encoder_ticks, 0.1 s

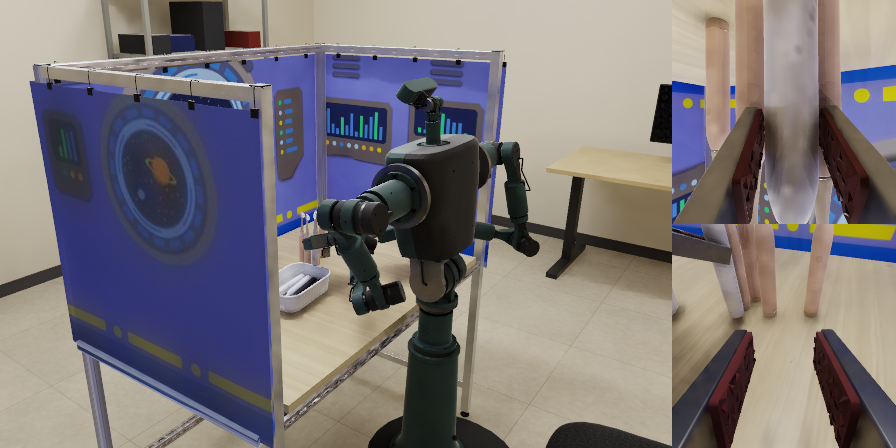R joints 86 -80 39 119 -41 -50 -138, 361 -205 122, 87 30 -39, 33 -94 1, 26. L joints -88 -122 149 -83 57 49 144, 484 -76 109, 80 -41 -43, 46 89 0, 23. Camera -716 1440 885, 56 -76 -34, -81 -59 0
3028,1141,2497,3406,1581,1482,479,26,1046,663,3738,1104,2695,2603,3689,23

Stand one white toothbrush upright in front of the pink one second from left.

3030,1142,2498,3404,1583,1481,479,26,1046,663,3738,1104,2695,2603,3689,0
